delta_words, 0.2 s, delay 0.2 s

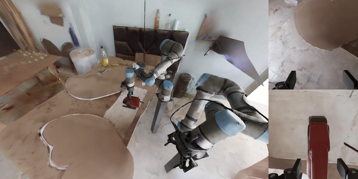R -32 831 740, 0 100 0, 30 0 95, 70. L 174 575 134, -48 87 -11, -23 0 97, 88. Camera 1005, 0 70 72, 100 0 0

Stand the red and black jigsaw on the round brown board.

R down 25 tipaway 0 close 1
